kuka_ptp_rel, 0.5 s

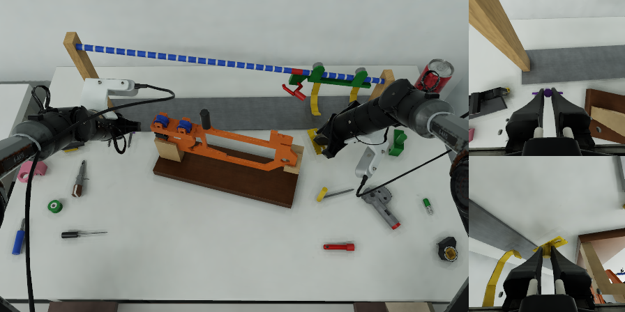R joints 2 115 -73 37 42 97, 424 -186 54, 26 42 -87, -86 51 -1, 12. L joints -4 105 -60 -7 15 4, 441 270 67, 56 -3 -83, -4 -100 0, 12. Camera -4 -7 705, 50 2 -87, 1 -100 -1

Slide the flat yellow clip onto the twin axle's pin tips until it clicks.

R: PTP_REL {A1 0.04, A2 -0.02, A3 -0.07, A4 -0.05, A5 0.11, A6 -0.02}
R: GRIP(0.0)
L: PTP_REL {A1 4.38, A2 -0.98, A3 -1.63, A4 -7.10, A5 5.48, A6 9.00}
L: GRIP(0.0)
